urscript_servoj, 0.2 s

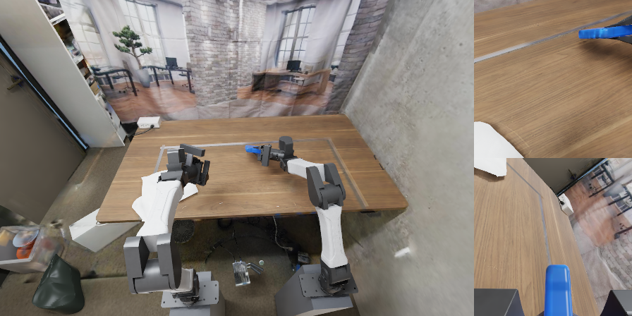R joints 9 133 92 23 -51 -66, 597 -48 114, 47 86 -20, 61 -16 78, 20. L joints 2 84 67 -25 22 17, 394 212 183, 71 -35 -61, -43 -90 1, 60. Camera -113 77 861, 66 -3 -75, -6 -100 -2
servoj([0.1600, 2.3227, 1.6062, 0.4018, -0.8870, -1.1602]) # right
rq_move(185) # right
servoj([0.0366, 1.4634, 1.1735, -0.4358, 0.3832, 0.3020]) # left
rq_move(50) # left

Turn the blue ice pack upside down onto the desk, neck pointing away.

servoj([0.1803, 2.4217, 1.6351, 0.4600, -0.9031, -1.4188]) # right
rq_move(255) # right
servoj([0.0366, 1.4634, 1.1740, -0.4366, 0.3851, 0.3025]) # left
rq_move(43) # left
